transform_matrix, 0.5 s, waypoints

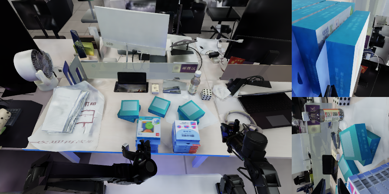R 231 -289 228, 90 8 -42, -42 -3 -91, 14. L 188 61 161, 89 -26 -37, 38 0 92, 2. Camera -99 62 858, 63 1 -77, -1 -100 -2
right matrix: 0.083 -0.417 0.905 0.231 -0.997 -0.027 0.079 -0.289 -0.009 -0.908 -0.418 0.228; gripper: 0.014
left matrix: 0.236 0.380 0.894 0.188 0.967 0.003 -0.256 0.061 -0.100 0.925 -0.367 0.161; gripper: 0.002

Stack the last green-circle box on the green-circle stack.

right matrix: 0.084 -0.419 0.904 0.231 -0.996 -0.028 0.080 -0.289 -0.008 -0.908 -0.420 0.228; gripper: 0.015
left matrix: 0.216 0.378 0.900 0.188 0.974 -0.015 -0.228 0.066 -0.073 0.926 -0.371 0.157; gripper: 0.000
